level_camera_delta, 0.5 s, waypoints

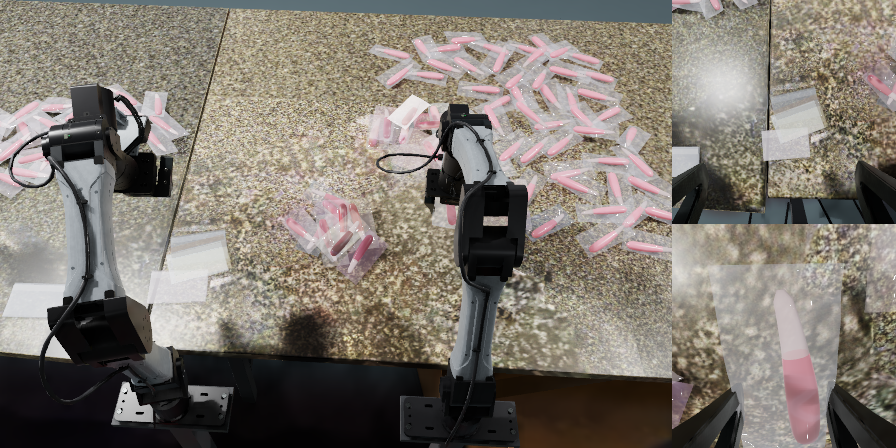R 230 1007 758, 0 100 4, 99 0 -13, 55. L -335 797 654, 1 89 46, 100 0 -3, 98. Camera 1102, 0 81 58, 100 0 0

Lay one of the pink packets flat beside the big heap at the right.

R518557496497472499494 L500500500
